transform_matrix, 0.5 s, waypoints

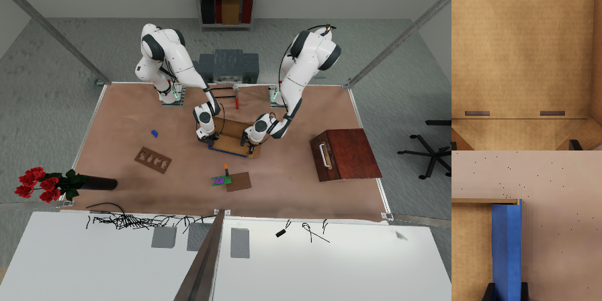R 421 -103 27, -1 0 -100, -22 -98 0, 24. L 493 216 50, -1 -3 -100, -98 21 0, 88. Camera 854 35 1063, -31 -2 -95, -2 100 -1
right matrix: 0.975 -0.221 -0.005 0.421 -0.221 -0.975 -0.001 -0.103 -0.005 0.002 -1.000 0.027; gripper: 0.024
left matrix: -0.206 -0.979 -0.007 0.493 -0.978 0.206 -0.026 0.216 0.027 0.001 -1.000 0.050; gripper: 0.088

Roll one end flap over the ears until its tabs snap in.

right matrix: 0.975 -0.221 -0.002 0.424 -0.221 -0.975 -0.002 -0.103 -0.001 0.003 -1.000 0.027; gripper: 0.021
left matrix: -0.219 -0.975 -0.042 0.484 -0.974 0.220 -0.044 0.213 0.052 0.032 -0.998 0.043
